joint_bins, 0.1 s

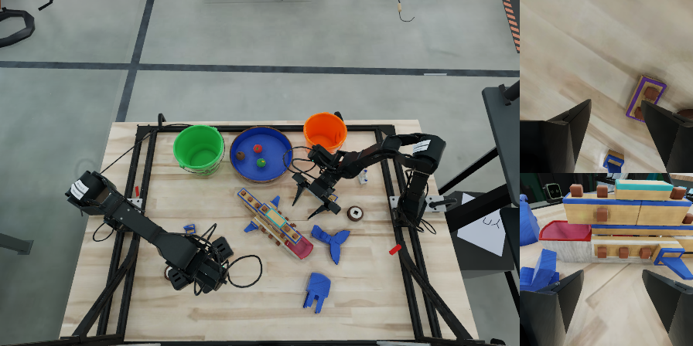R joints -30 106 36 6 -62 -62, 27 -121 46, -64 64 -42, 70 72 3, 63. L joints -31 100 64 -51 -6 27, -147 181 61, 6 -11 -99, -52 85 -12, 52. Camera -297 9 1021, 43 1 -90, -1 -100 -2

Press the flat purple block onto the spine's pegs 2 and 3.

128 128 128 128 128 128 200 126 126 125 127 131 138 164
